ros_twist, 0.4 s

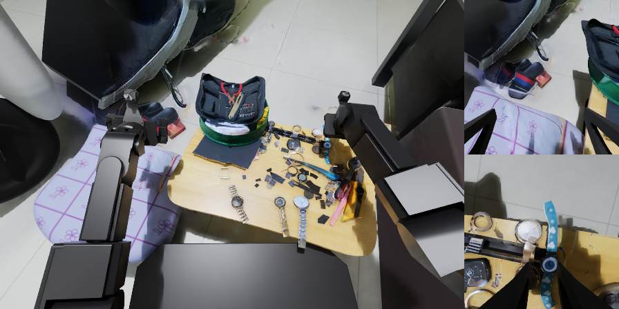R 631 -306 60, 35 -5 -94, -15 -99 0, 29. L 601 277 163, 84 10 -54, 1 -99 -16, 99. Base. Camera 218 27 626, 51 0 -86, -1 -100 0

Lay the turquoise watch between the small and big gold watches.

right_twist: {linear: {x: 0.006, y: -0.035, z: -0.029}, angular: {x: -0.03, y: 0.01, z: -0.03}}
right_gripper: {position: 0.029}
left_twist: {linear: {x: 0.000, y: 0.000, z: 0.000}, angular: {x: 0.00, y: 0.00, z: 0.00}}
left_gripper: {position: 0.099}
cmd_vel: {linear: {x: 0.000, y: 0.000}, angular: {z: 0.000}}
